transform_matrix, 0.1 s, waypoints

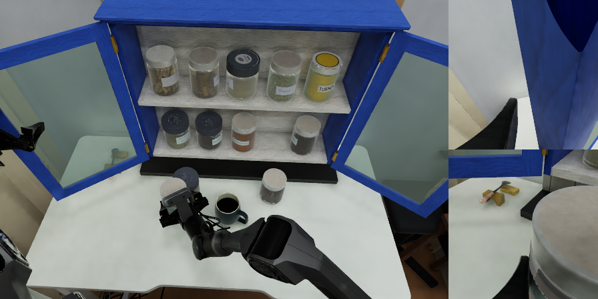R 361 164 146, 78 50 -38, 54 -84 0, 80. L 372 492 454, 92 -9 -39, -15 -98 -13, 99. Camera -90 4 965, 62 2 -79, 4 -100 0
right matrix: 0.320 0.535 0.782 0.361 0.201 -0.845 0.496 0.164 0.926 -0.001 -0.378 0.146; gripper: 0.080
left matrix: 0.372 -0.150 0.916 0.372 -0.176 -0.980 -0.089 0.492 0.912 -0.128 -0.391 0.454; gripper: 0.099

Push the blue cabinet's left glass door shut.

right matrix: 0.314 0.540 0.781 0.361 0.200 -0.842 0.501 0.144 0.928 -0.001 -0.372 0.156; gripper: 0.053
left matrix: 0.370 -0.152 0.916 0.372 -0.170 -0.981 -0.094 0.492 0.913 -0.121 -0.389 0.454; gripper: 0.100
